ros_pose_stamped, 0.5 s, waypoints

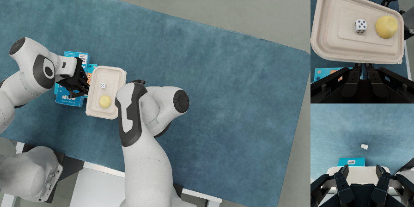R 337 -35 153, -5 57 -82, -99 -10 -1, 62. L 332 117 135, -17 -56 -81, -95 -11 28, 8. Camera 253 -175 1400, 8 3 -100, 26 -97 -1
right_pose: {position: {x: 0.3375, y: -0.0346, z: 0.1527}, orientation: {x: -0.709, y: 0.638, z: 0.219, w: 0.206}}
right_gripper: {position: 0.0618}
left_pose: {position: {x: 0.3324, y: 0.1171, z: 0.1345}, orientation: {x: 0.736, y: -0.601, z: 0.117, w: 0.288}}
left_gripper: {position: 0.0078}

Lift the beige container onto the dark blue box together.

right_pose: {position: {x: 0.3470, y: 0.0514, z: 0.1480}, orientation: {x: -0.707, y: 0.639, z: 0.226, w: 0.202}}
right_gripper: {position: 0.0619}
left_pose: {position: {x: 0.3377, y: 0.1762, z: 0.1510}, orientation: {x: 0.728, y: -0.601, z: 0.142, w: 0.297}}
